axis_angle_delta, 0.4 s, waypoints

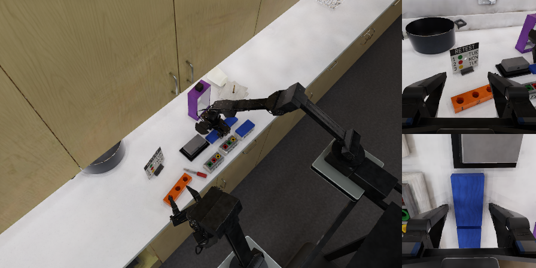R 495 -111 17, -2 -1 -100, 100 2 -2, 63. L 347 258 199, 95 -24 -21, -25 -97 1, 65. Camera 29 487 1264, 35 -37 -86, -71 -70 1

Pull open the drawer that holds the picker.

right position: -0.6 0.1 3.9; rotation: 0.39 -0.15 -0.91 3.4; gripper: 2.4
left position: 0.0 0.0 0.0; rotation: 0.78 0.55 0.31 0.1
